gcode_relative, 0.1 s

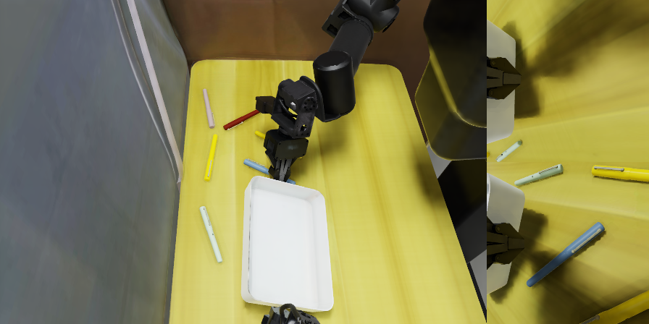R 295 7 56, 15 44 -89, -90 -30 -31, 0. L 310 306 58, 2 -46 -89, 92 -35 20, 0. Camera 384 476 854, -1 -55 -84, -100 3 0

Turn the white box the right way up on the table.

T1 G91 G1 X-2.7 Y0.8 Z-2.5 A-0.3 B-0.2 C-0.2 S0.0
T2 G91 G1 X0.7 Y0.1 Z-1.7
